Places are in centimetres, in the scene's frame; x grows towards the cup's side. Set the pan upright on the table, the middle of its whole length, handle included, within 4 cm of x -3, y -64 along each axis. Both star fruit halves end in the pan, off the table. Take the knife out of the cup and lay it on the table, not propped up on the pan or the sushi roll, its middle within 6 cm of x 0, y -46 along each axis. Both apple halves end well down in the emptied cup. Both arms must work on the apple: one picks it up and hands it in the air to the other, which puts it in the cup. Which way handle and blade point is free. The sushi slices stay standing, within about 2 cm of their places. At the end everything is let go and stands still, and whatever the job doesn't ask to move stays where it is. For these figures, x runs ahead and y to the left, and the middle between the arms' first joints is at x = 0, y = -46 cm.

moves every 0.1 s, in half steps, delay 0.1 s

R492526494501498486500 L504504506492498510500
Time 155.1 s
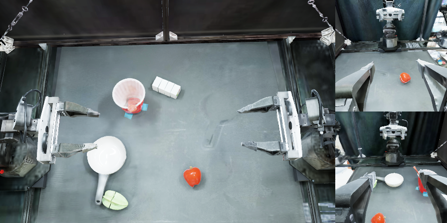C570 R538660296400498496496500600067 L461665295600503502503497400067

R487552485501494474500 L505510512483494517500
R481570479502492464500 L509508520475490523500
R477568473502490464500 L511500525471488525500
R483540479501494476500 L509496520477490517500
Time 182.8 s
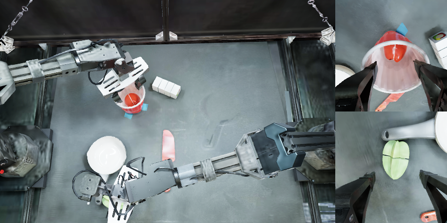C570 R462725261467594498520509597067 L469717339500600499580501559058

L498502496
R492512500498508498500 L498476496
R482524501498518496500 L496452496
R478548501500516496500 L496436490500502502500
R480574503502508494500 L499426486502504498500
R484572503 L501438476504508498494
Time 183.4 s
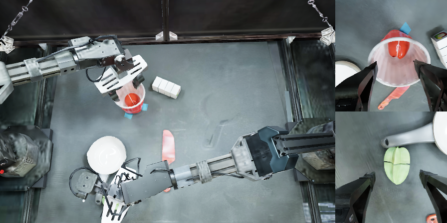C570 R459725261466594499528511595067 L467712338496600497580505559058

R490566502 L505452474506510494493
R492554504 L507466474508510492500
R494548504 L505476478508508494500
R496540504 L501484478506506496500
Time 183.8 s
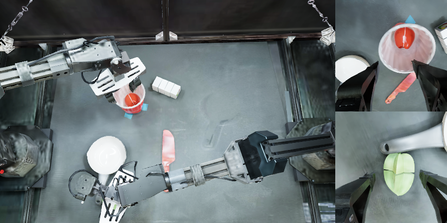C570 R457732261467594500528510595067 L465707332494600499583505555052

R500530506 L501488478506506494500
R502526506 L503488478506508494500
R502526506 L503488480506508494500
R502526506 L503488478506508494500
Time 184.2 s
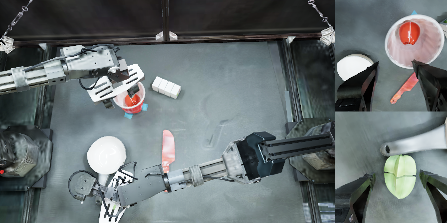C570 R456733260467594500528510595067 L464707328493600501585505552052

R502526506 L501490480506508494500
R502520506500500498460 L503490480506508494500
R500512504500500498460 L503490480506508494500
R502508504500500498460 L503490478506508494500
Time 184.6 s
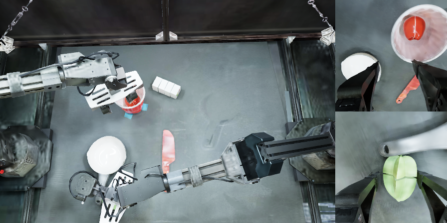C570 R456735260467594500528510595045 L463708324493600503588505548052

R504510504500500498460 L501490478506508494500
R502508504500500498460 L503490478506508494500
R502508502500500498460 L503490476504508494500
R512478501 L503492478504508496500
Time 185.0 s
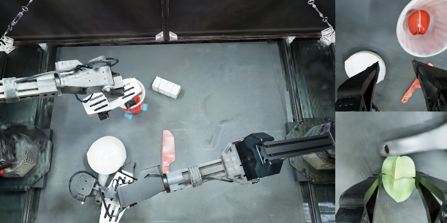C570 R456735260467594500528510595045 L462708320493600505589504544052

R522450499 L503490478506508494500
R520450499 L505490486504506494500
R526430497 L505490486504506494500
R532412495 L505492488504506494500
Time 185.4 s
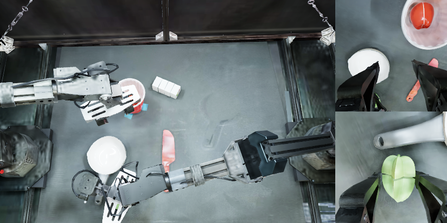C570 R461733262471596501529508595045 L461708317493600507591504542052

R532406491498500508490 L505492484504506494500
R549420488498498508490 L505492482504508494500
R567438485500496506490 L503492478504508494500
R573446485500494506490 L503494476504510494500
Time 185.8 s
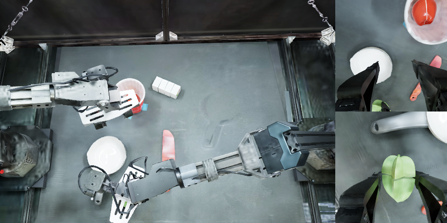C570 R469724262471596501529508595045 L460708314493599508592503538052

R577456487498494506490 L501496470506510496500
R581466490498494506490 L499498466506512496500
R582472492500494506490 L500498462506514496500
R585476490500492506490 L496504454506516496500
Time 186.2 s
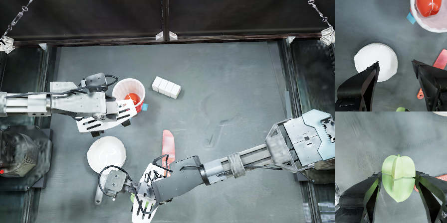C570 R481721262470595500527508596045 L459709309493599511594503533052

R585478490498492504490 L492510446508518496500
R584480492498492504490 L493512438508520496500
R584480494500494504490 L491516432508522498500
R584484492500494504490 L489522429508524498500
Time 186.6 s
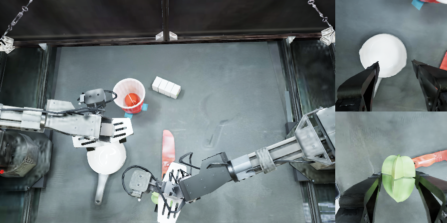C570 R498719263469595499523509597045 L456713298493598517597503522052

R583486490500492504490 L487526425508524498500
R556488490498494502490 L494516450506516498500
R558490493498492502490 L494518448506518498500
R570492495500492502490 L492524444508520498500
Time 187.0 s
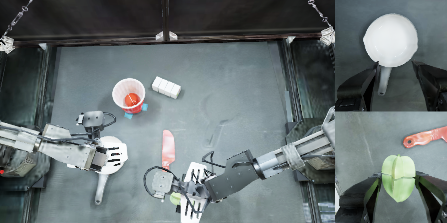C570 R509718263469595497520509597045 L453716288494598521599503512052

R582492494500490502490 L487530427508526498500
R556492490500492502490 L492520448506518498500
R556494492500492502490 L496518458504514498500
R570498497500492502490 L496518462504514498500
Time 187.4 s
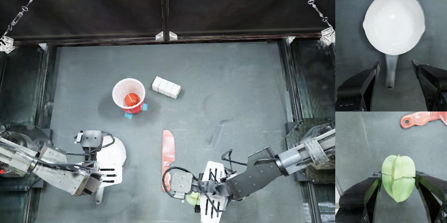C570 R520717262469595496516509598045 L450720278497597526600503501052

R582496496500490502490 L496520454506518498500
R586498494500488500490 L496518456504516498500
R588498496500486500490 L498514464504512498500
R588500498500486500490 L497514470504510498500
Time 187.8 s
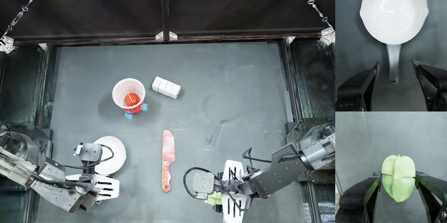C570 R533716263468595494511509599045 L449723272499596529600504493052

R588500496500486500490 L499510474502510498500
R588502496500484500490 L501508478500508498500
R588504498500484498490 L503506482500506498500
R588506500502482498490 L503504488
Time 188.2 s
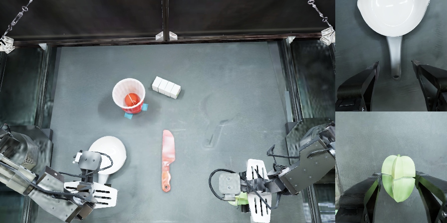C570 R549715263468594491502510599045 L447725268500595531599504489052

R586506500502482498490 L504502490
R578506499502482498490 L506500494
R562506501502486498490 L506500494
R550508500502488498490 L506500494
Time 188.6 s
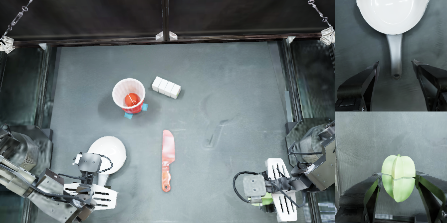C570 R561714263469594488493511599045 L447725268500595531599504488052

R544508500502488498490 L506500494
R538508500502488498490 L506498496
R534510501502490496490 L504500496
R528510501502492496490 L504498496
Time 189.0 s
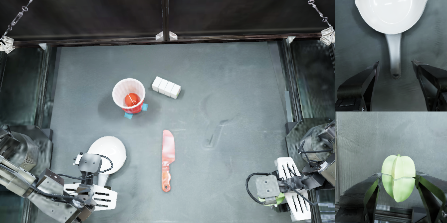C570 R568714263469594485487511598045 L448726267501595531599503488052

R524508499504492496490 L502498498
R524510499504492496490 L504498498
R524510499504492498490
R524510501504492498490
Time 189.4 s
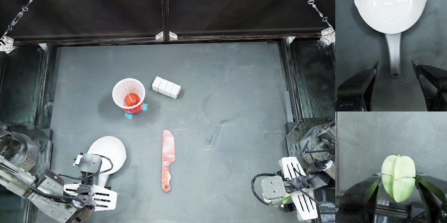C570 R571714263470594484484511598045 L448726267501595531599503487052

R516508501504494498490
R510510500
R506510502
R506510500
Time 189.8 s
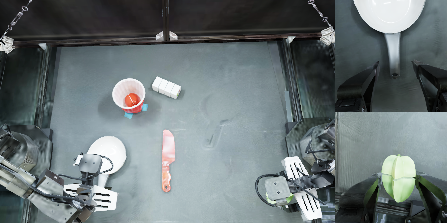C570 R573714263470594484481511598045 L448725267501595530599503487052

R506510500
R506510500
R504508500
R504506500
hold
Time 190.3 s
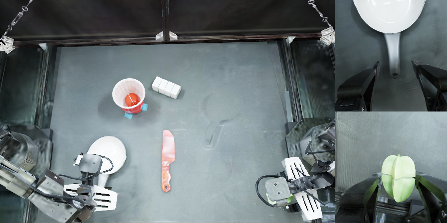C570 R573715263471594485481510598045 L448725267501595530599503487052

hold
hold
hold
L500518506
L499534512
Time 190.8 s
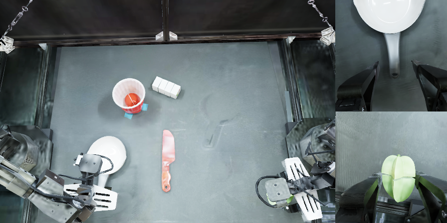C570 R574715263471595485481509598045 L448726267501595530599503487052

L495540518
L493530518
L495526518
L493526516
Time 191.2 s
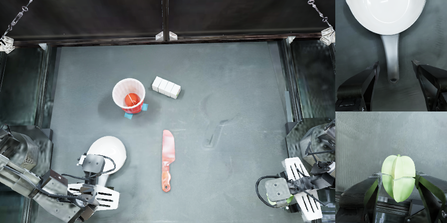C570 R574715263471595485481509598045 L449731268502595530599502486052

L491526518
L493524518
L491518516
L491518516
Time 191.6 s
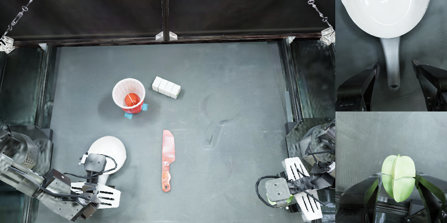C570 R574715263471595485481509598045 L449734269502595530599502486052

L491520516
L491520516502496502500
L491514514
L492508510
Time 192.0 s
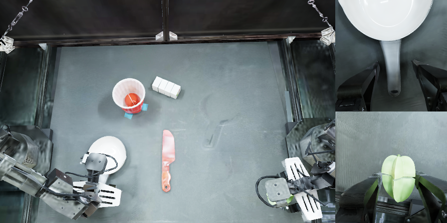C570 R574715263471595485481509598045 L449736270502595530599502487052

L492506510
L492506510
L494504508
L496502506
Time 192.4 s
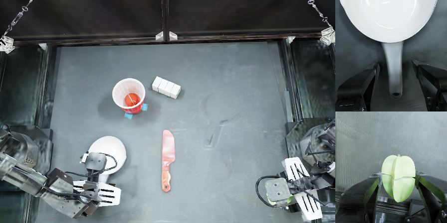C570 R574715263471595485481509598045 L448737271501595530599502488052

hold
hold
L498500500500500500460
L498500500500500500460
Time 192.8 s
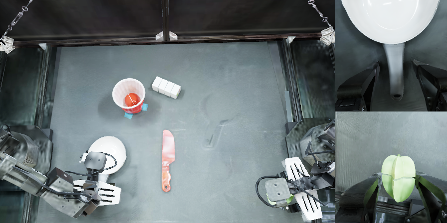C570 R574715263471595485481509598045 L448737271501595530599503488038

L500500500500500500462
L502500500500500500478
L500500500500500500478
L500500500500500500478
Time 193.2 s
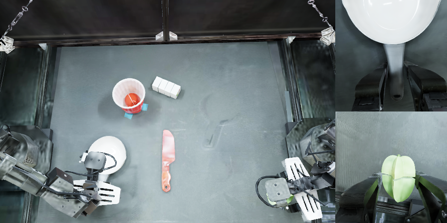C570 R574715263471595485481509598045 L448737271501595530599503488023

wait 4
L502470500
L504440500
L534432503498510498490
L560438505496518498490
L566454505496516498490
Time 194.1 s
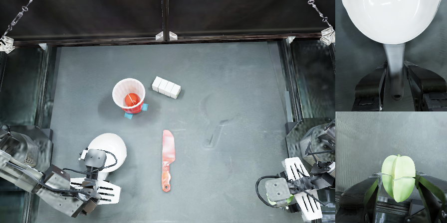C570 R574715263471595485481509598045 L451729272501595531598505482023

L574468505496520496490
L580484505496526498490
L586492508496526498490
L592492510498528496490
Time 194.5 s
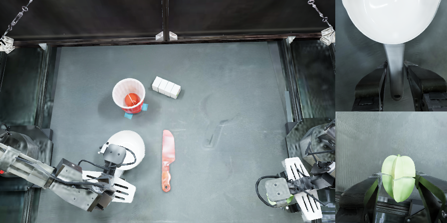C570 R574715263471595485481509598045 L463726274504596528595505468023

L594492510498530494490
L586492508498528494490
L586490510498528494490
L592488510500530496490
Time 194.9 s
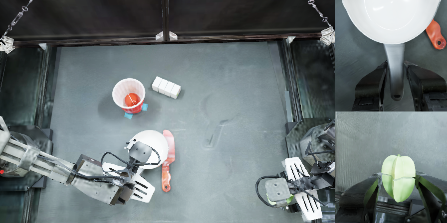C570 R574715263471595485481509598045 L475726276508596527588505454023

L586488510500528494490
L586488508498528494490
L592488508498530494490
L588486510498526494490
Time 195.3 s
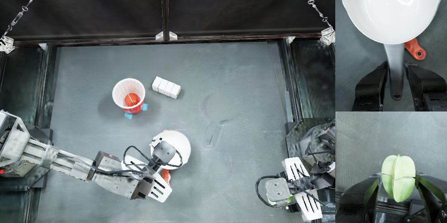C570 R574715263471595485481509598045 L490727278513596524576506436023

L590486510498526494490
L592484508496528496490
L590482508496528494490
L590480510496528494490
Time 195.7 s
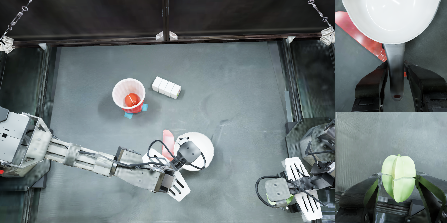C570 R574715263471595485481509598045 L501727280516596521566506425023

L594478510498528492490
L590478508498526492490
L590482508498528492490
L592482508498530492490
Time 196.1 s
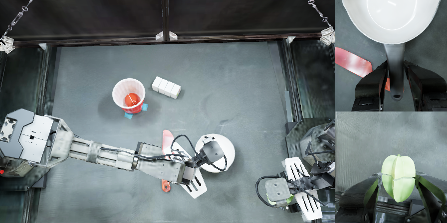C570 R574715263471595485481509598045 L516728283519597517549505413023

L584482508498526492490
L564494505498518492490
L546504502498512492490
L536506500498508490490
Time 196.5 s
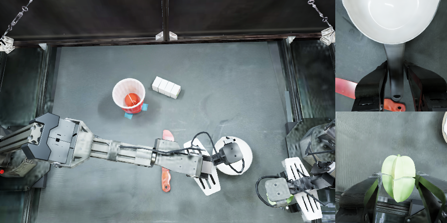C570 R574715263471595485481509598045 L525732284521597514538505408023

L530494497498506490490
L524492497498502490490
L520490497498502490490
L518490497498502492490
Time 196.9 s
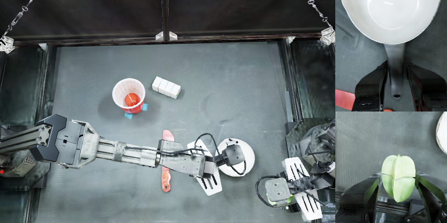C570 R574715263471595485481509598045 L528736284522597513536504407023

L514494499498500494490
L512492499
L512490499498500494490
L512494499498500494490
